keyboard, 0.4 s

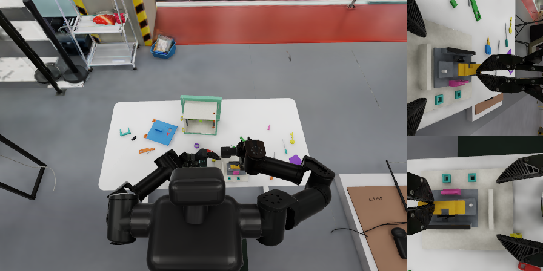R 194 1194 472, -2 100 0, -2 0 100, 3. L 95 1234 481, 86 50 1, 1 -1 -100, 88. Camera 1256, -1 87 49, 100 1 0

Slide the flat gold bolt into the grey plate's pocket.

R> x3 L> d5 f8 x3
